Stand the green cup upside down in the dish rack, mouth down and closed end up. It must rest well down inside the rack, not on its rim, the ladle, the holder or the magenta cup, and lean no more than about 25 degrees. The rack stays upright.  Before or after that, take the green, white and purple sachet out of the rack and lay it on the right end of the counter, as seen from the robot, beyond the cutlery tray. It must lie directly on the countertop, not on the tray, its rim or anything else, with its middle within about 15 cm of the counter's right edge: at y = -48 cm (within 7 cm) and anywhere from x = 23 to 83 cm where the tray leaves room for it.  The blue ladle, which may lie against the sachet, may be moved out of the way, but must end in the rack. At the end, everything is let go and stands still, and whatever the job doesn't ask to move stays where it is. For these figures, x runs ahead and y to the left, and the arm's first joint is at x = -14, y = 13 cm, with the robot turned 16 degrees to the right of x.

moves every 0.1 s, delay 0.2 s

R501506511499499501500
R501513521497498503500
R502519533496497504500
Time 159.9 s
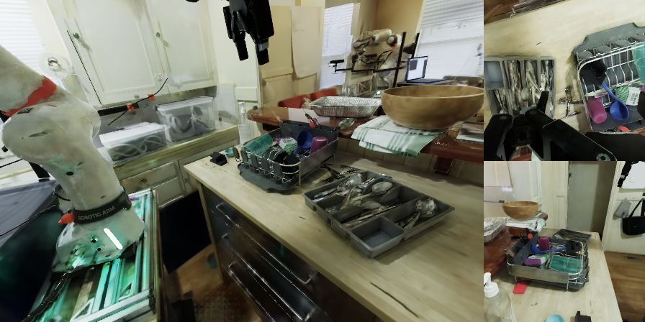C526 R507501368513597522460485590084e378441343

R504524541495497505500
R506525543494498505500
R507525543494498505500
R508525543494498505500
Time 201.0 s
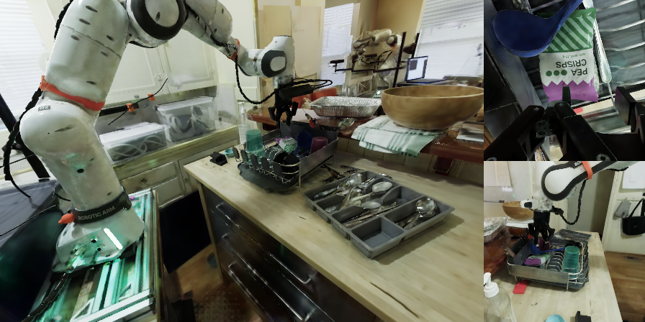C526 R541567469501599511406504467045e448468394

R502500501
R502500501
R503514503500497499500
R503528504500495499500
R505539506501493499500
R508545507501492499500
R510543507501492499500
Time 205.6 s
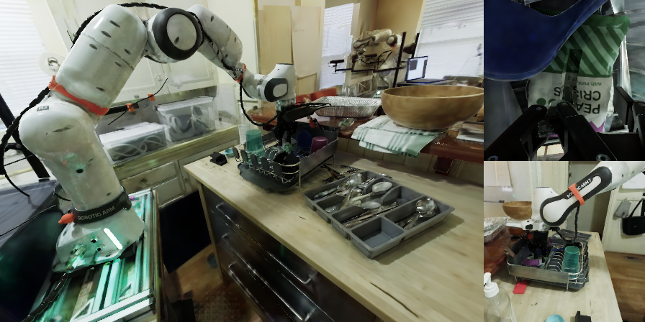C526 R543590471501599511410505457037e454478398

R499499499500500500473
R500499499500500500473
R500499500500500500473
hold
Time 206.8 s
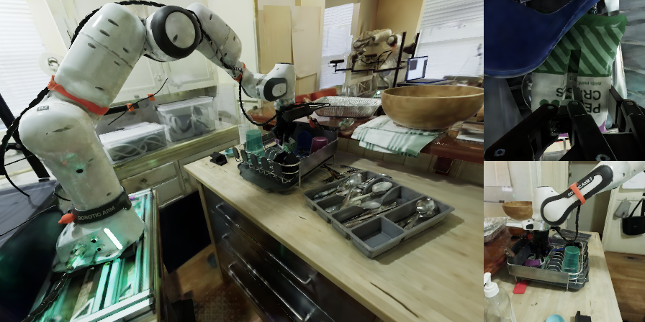C526 R541588472499599513410505456026e453476397

R477460510509501504490
R481447500504501502490
R485437493500501500490
R491428486494501498490
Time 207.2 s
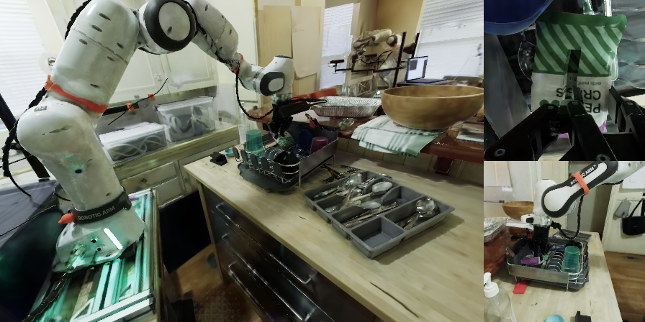C526 R536579476497598520410506457026e450470394

R497424481489501496490
R499447484490502497490
R499471492494503499490
R500493499497503500490
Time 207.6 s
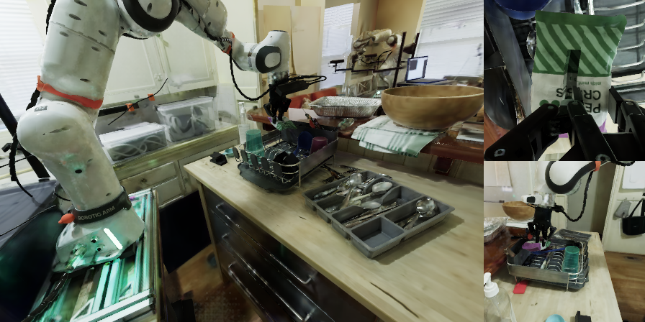C526 R535557471500599514411507455026e444462391

R502505502497503501490
R502508502497503501490
R503507504498502501490
R503505505
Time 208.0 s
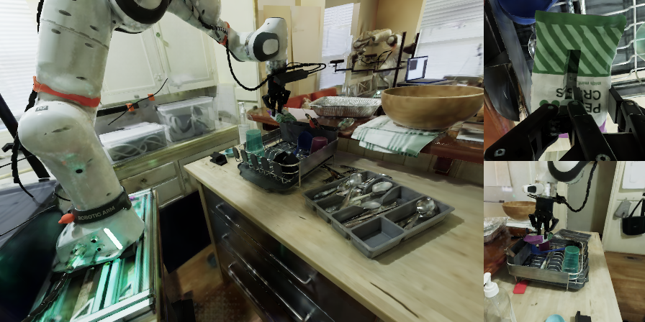C526 R534554470500599513411506456026e442460390

R504502505
R505499504
R504498503
R503498502
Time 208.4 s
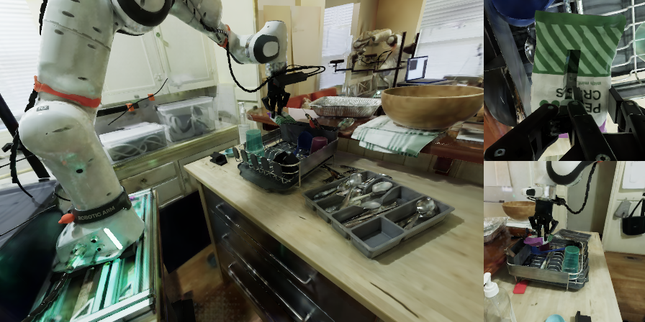C526 R534555470500599511410505456026e443461391

hold
hold
hold
hold
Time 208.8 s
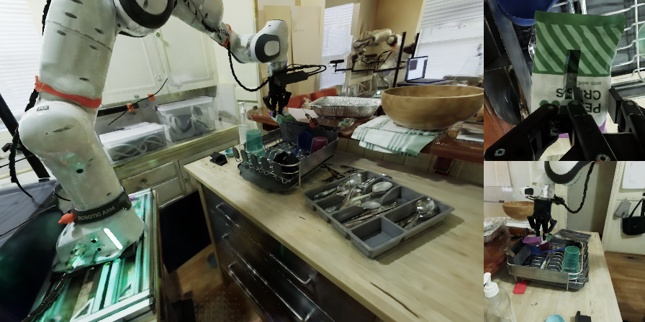C526 R535555471500599512410505457026e443462391

hold
R503500485499504500490
R507500470499507500490
R508500462499509500490
R508500454499510501490
R505498450500511501490
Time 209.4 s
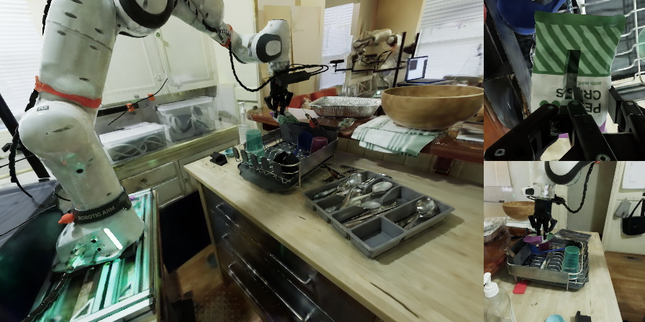C526 R538555466501599510408505461026e444461390

R504496448500512501490
R498495461501509501490
R497495461501509501490
R497496460501510501490
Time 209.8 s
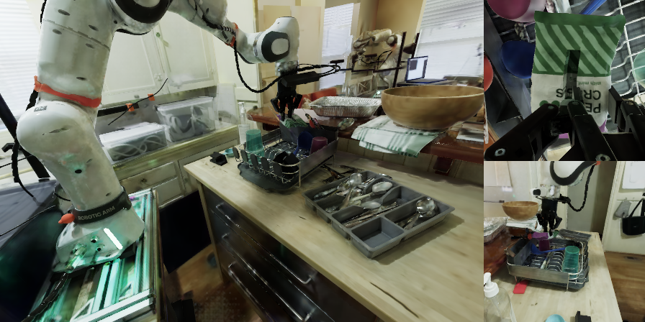C526 R544556453501600507404503471026e444460387

R499497455501512501490
R498498464502509501490
R499498462502510500490
R499498461502510500490
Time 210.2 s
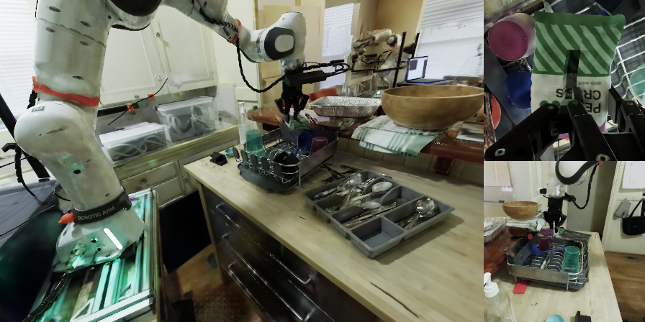C526 R546556443501600506402502479025e443458384

R500498456502512500490
R499497466502509500490
R500497464502510500490
R500498463502511500490
